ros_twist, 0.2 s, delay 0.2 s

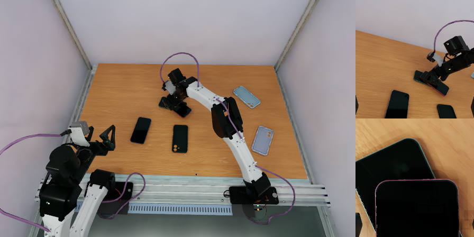R 473 57 31, 29 33 -90, 76 -66 0, 92. L 139 280 307, 97 -19 -18, -12 -93 35, 92. Camera -197 4 928, 53 2 -85, 3 -100 0

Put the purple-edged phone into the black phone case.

right_twist: {linear: {x: -0.002, y: 0.000, z: 0.000}, angular: {x: 0.00, y: 0.00, z: 0.00}}
right_gripper: {position: 0.092}
left_twist: {linear: {x: 0.000, y: 0.000, z: 0.000}, angular: {x: 0.00, y: 0.00, z: 0.00}}
left_gripper: {position: 0.092}
